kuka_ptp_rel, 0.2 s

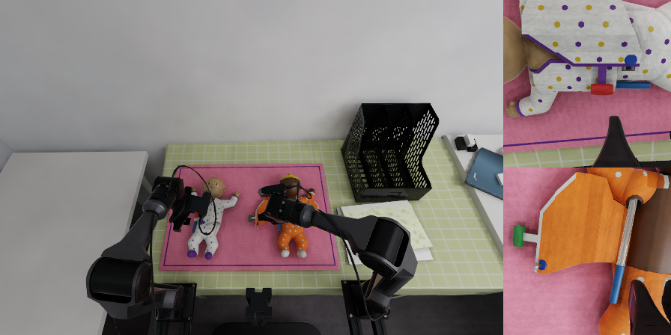R joints 57 102 -70 -20 62 60, 241 -51 103, 25 -14 -96, 9 -98 17, 18. L joints -8 83 -52 -1 63 91, 242 262 120, 2 0 -100, -99 15 -2, 40. Camera -85 37 934, 53 1 -85, -2 -100 -2

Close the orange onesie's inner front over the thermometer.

R: PTP_REL {A1 -4.15, A2 -3.32, A3 2.67, A4 2.30, A5 -1.09, A6 -13.09}
R: GRIP(16.8)
L: GRIP(40.5)
